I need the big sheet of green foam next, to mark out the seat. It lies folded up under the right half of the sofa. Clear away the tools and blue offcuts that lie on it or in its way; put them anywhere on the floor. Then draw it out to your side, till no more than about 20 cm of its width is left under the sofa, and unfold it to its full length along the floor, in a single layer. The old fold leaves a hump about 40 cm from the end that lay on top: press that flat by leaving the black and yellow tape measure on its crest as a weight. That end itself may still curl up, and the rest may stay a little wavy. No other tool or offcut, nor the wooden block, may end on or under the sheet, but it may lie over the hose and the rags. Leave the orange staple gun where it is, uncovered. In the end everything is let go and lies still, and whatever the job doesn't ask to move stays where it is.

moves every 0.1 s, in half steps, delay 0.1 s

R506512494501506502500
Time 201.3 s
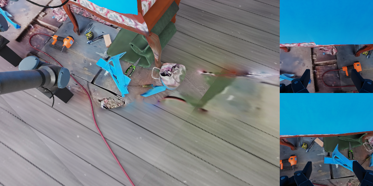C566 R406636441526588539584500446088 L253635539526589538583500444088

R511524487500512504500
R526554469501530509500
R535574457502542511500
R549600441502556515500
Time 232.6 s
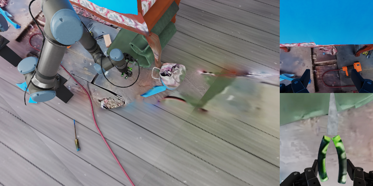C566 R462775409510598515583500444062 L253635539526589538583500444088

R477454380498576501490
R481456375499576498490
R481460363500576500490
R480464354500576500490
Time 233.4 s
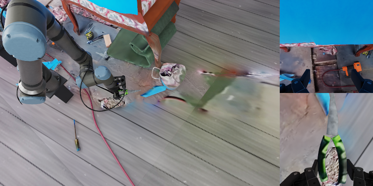C566 R454761359517599502509500400062 L253635539526589538583500444088

R482498337499556498490
R481500340500556500490
R472508340500554500490
R466512342500554500490
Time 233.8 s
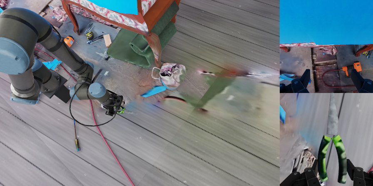C566 R450761329517598495473500404062 L253635539526589538583500444088

R453518347500552500490
R449518352500548500490
R438524360501544502490
R433526363500540500490
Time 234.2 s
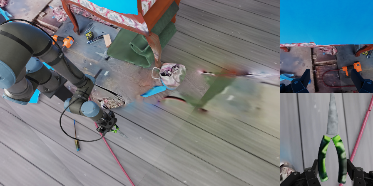C566 R442764302515598490444500417062 L253635539526589538583500444088

R425530370500538500490
R422532374500538500490
R417536377501538502490
R414536379500538500490
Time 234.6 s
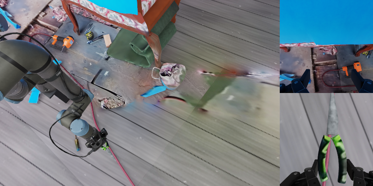C566 R428769278512598487426500433062 L253635539526589538583500444088

R413540382500538500490
R418542386500540500490
R437556412501528502490
R453570439501516502490
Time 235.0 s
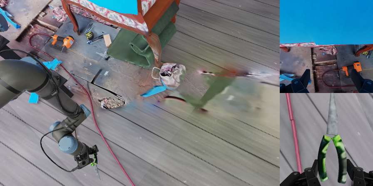C566 R413776257508598485412500453062 L253635539526589538583500444088

R478568474
R491558489
R500542500
R500536500
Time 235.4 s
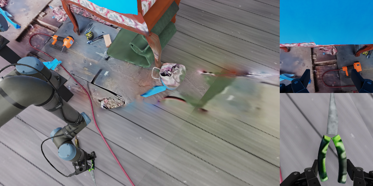C566 R409787252507599485410500457062 L253635539526589538583500444088

R500522500500500500518
R500512500500500500518
R502504499500500500518
R500502500500500500513
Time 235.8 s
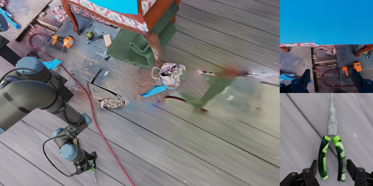C566 R409790252507599485410500457074 L253635539526589538583500444088

hold
hold
hold
R499478505
R496452509
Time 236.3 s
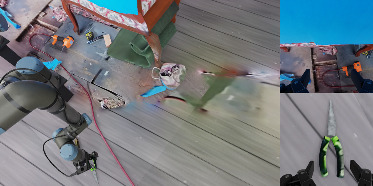C566 R409790252507599485410500457080 L253635539526589538583500444087

R502416520
R508400530
R542412564500482500500
R569434592501464502500
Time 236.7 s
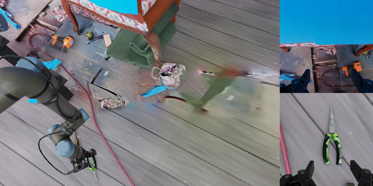C566 R410776256507599485410500456080 L253635539526589538583500444087

R595458616502452503500
R599462619503454505500
R602466621505456504500
R601466619504454502500
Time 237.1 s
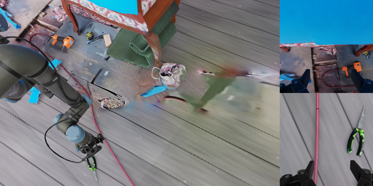C566 R426768276508599489425499433080 L253635539526589538583500444087

R601468622504454502500
R601470622502454503500
R602472621504454502500
R604474620504452502500
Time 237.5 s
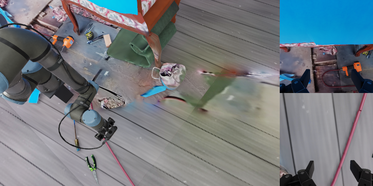C566 R444763298509599493448499415080 L253635539526589538583500444087

R604478620504452502500
R604480620504454502500
R600486618504456502500
R598490614505456504500
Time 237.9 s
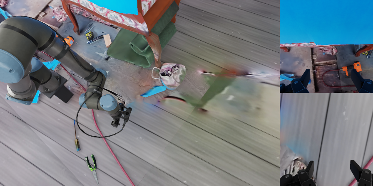C566 R463759320508600498475500403080 L253635539526589538583500444087

R598496614505454504500
R598498614506454503500
R597502615506454503500
R597504612506454503500
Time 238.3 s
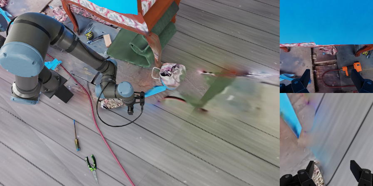C566 R480759340506600504504503400080 L253635539526589538583500444087

R598504614506454503500
R597506612505454501500
R594514610506452503500
R590522607505450504500
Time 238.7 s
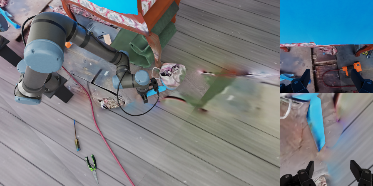C566 R498760361502600508532507406080 L253635539526589538583500444087

R562548580504468502500
R537570555501486502500
R510572522
R508554514
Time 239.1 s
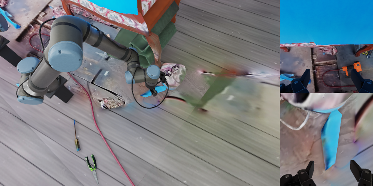C566 R509769374499599510549510413080 L253635539526589538583500444087

R500526504
R502510503
hold
hold
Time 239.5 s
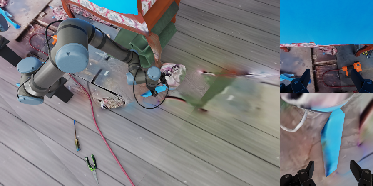C566 R509774375498599510549510413080 L253635539526589538583500444087

hold
R502512503
R500526504
R500540504
R500540504
R500540504
R501540506
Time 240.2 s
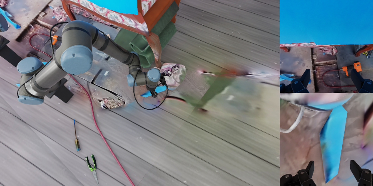C566 R509780375498599510549510413080 L253635539526589538583500444087

R500538504
R502536503
R501522502502500499460
R501510502502500499460
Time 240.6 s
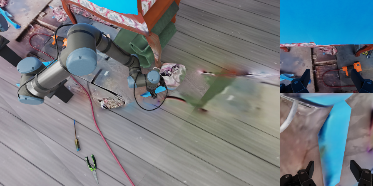C566 R509787376498599510549510413080 L253635539526589538583500444087

R501500502500500500460
R499502498498500501460
R499502498498500501460
R500502500499500498460
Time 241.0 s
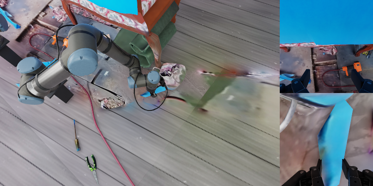C566 R510787376498599510549510413047 L253635539526589538583500444087

R498500501500500500460
hold
hold
hold
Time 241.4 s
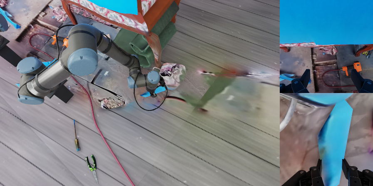C566 R509788376498599510549510413047 L253635539526589538583500444087

hold
R482488489
R462476478
R434458469
R423448471501500497490
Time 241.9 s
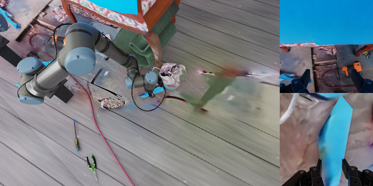C566 R505785374498599510549510413047 L253635539526589538583500444087

R404432498496496493490
R392424525494494490490
R383418554491492489490
R380424560493492488490
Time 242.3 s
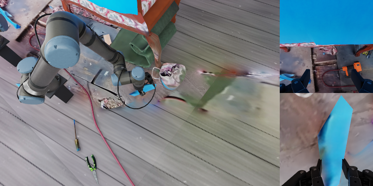C566 R487774375502600508551506414047 L253635539526589538583500444087

R376438574495492491490
R374452582498492492490
R376470593500492496490
R375480595500492496490
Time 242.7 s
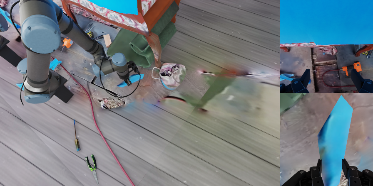C566 R464763389507600506556501417047 L253635539526589538583500444087

R377490599499494498490
R378494601502494499490
R379496602502494499490
R378496601502492499490
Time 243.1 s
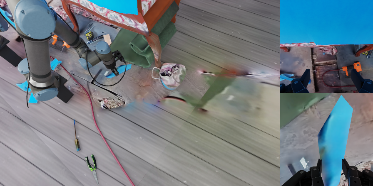C566 R441761407508600506559500420047 L253635539526589538583500444087

R376496602501494497490
R377498599501494497490
R375500600501494497490
R376502597502492499490
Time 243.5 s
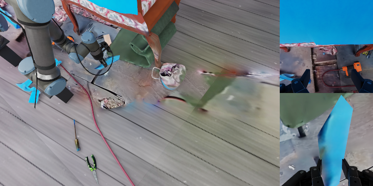C566 R418761425509599507563500422047 L253635539526589538583500444087

R374506594502492499490
R374508589502494499490
R373514585
R374516582
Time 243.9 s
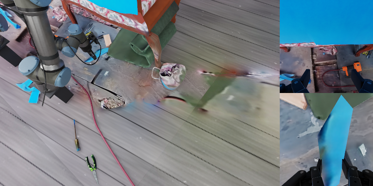C566 R395762443509599508566500425046 L253635539526589538583500444087

R375522575499498498490
R373524576
R373528571500496500490
R373528571
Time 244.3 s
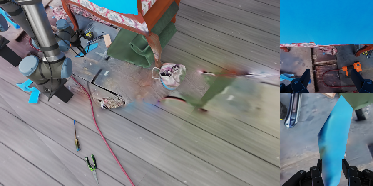C566 R372766457509599508567500426046 L253635539526589538583500444087

R382536564
R392544560500498500490
R428566539
R457580525
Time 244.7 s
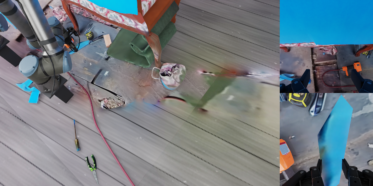C566 R351773468509599509568500427046 L253635539526589538583500444087

R487576505
R495560503
R500540500
R501534502
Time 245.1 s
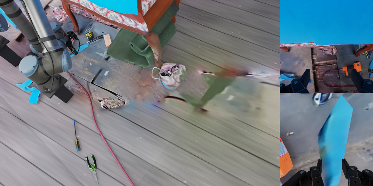C566 R347785470509599509568500427046 L253635539526589538583500444087

R501520502500500500518
R501510502499500498518
R501502502500500500518
R500500500500500500512
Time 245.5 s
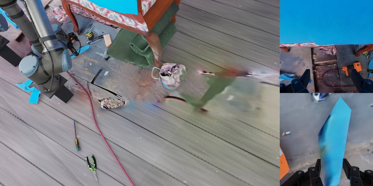C566 R347789470509599508569500427058 L253635539526589538583500444087

hold
hold
hold
R499476498
R497450495
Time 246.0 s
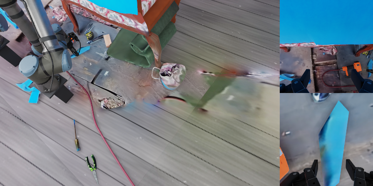C566 R347788470509599508569500427064 L253635539526589538583500444087

R510416494503500501481
R527404494505502501481
R578412494514504504482
R615430496522508506500
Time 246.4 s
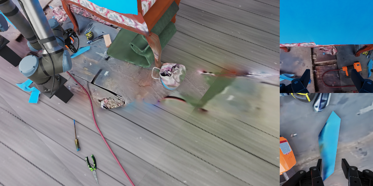C566 R350774469508599510568502427046 L253635539526589538583500444087

R647446494527508510500
R648448495527508510500
R649450490526508508500
R648450488526508508500
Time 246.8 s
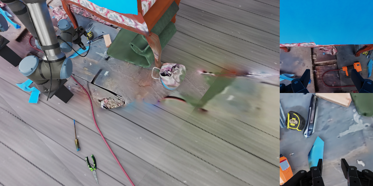C566 R376764468504597525564517425045 L253635539526589538583500444087

R648452481534510510500
R649454478539512512500
R649458469542514513500
R648458468540512514500
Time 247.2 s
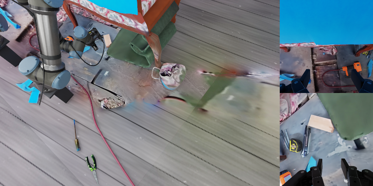C566 R403756464500589545557537427045 L253635539526589538583500444087

R647462463542512513500
R648464460542512513500
R647470454542514513500
R648472452540514514500
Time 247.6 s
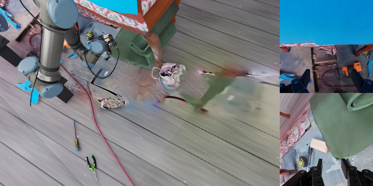C566 R430749457497574567547560436045 L253635539526589538583500444087

R641480448535512512500
R638484448529508511500
R635490445528508509500
R635494442528508509500
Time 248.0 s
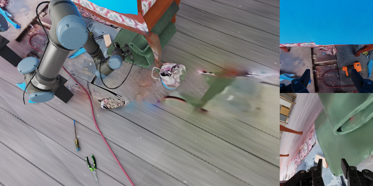C566 R455745448497557582538576448045 L253635539526589538583500444087

R635498442528510509500
R635498442528508509500
R610508474523508508500
R588516504517506506500
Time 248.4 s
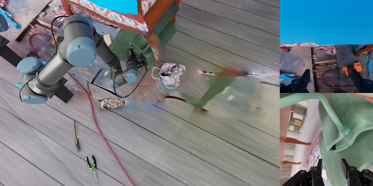C566 R480744438500542591531587460045 L253635539526589538583500444087

R544522532509504504500
R519518537
R497512527
R500506512
